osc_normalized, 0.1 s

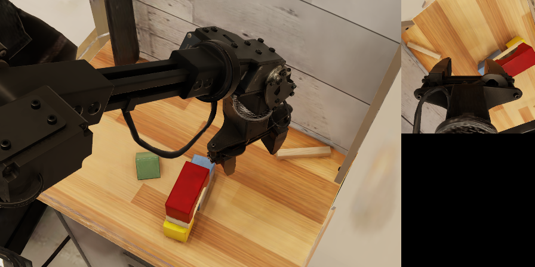R 305 -97 95, 2 0 -100, -85 53 -2, 48. Camera 17 -193 645, 44 24 -86, 48 -88 0

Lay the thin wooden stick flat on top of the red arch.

[0.023, -0.018, -0.014, -0.003, -0.002, 0.107, -0.89]
